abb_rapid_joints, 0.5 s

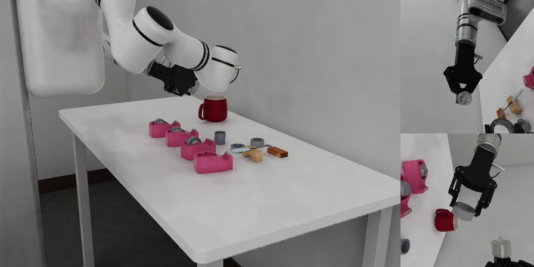R joints 18 89 59 74 -30 42 -199, 410 -51 244, 45 87 -18, 9 15 98, 3. L joints -24 -77 -21 -92 127 26 68, 358 29 190, 53 -80 -28, -50 -3 -87, 41. Camera -184 -1149 440, 42 86 -29, 90 -44 0
T_ROB_R: MoveAbsJ [17.9,89.3,59.4,74.3,-30.1,41.7,-199.2], vmax, fine, tool0;
T_ROB_R: g_MoveTo 3.1;
T_ROB_L: MoveAbsJ [-24.4,-76.9,-20.8,-92.5,127.5,25.8,68.0], vmax, fine, tool0;
T_ROB_L: g_MoveTo 41.3;

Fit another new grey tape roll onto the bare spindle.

T_ROB_R: g_MoveTo 0.0;
T_ROB_L: MoveAbsJ [-32.3,-88.2,-16.8,-67.6,145.1,55.1,71.1], vmax, fine, tool0;
T_ROB_L: g_MoveTo 0.0;
